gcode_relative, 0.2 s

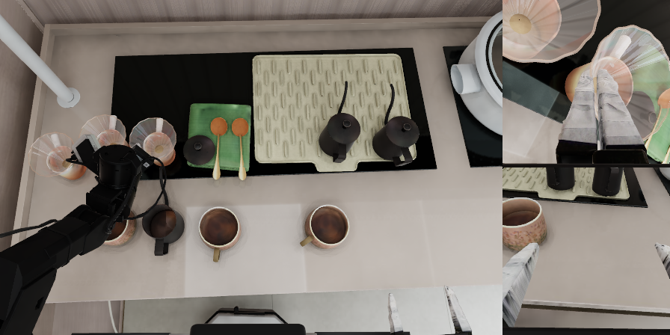R 130 -322 136, 98 7 -17, 7 -100 4, 101. L 426 237 106, 78 6 -62, 44 -75 49, 5. Camera 154 -1 853, 30 -1 -95, 0 -100 1

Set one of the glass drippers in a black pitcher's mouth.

T2 G91 G1 X-1.0 Y-0.4 Z23.0 A0.2 B0.2 C0.0 S0.0
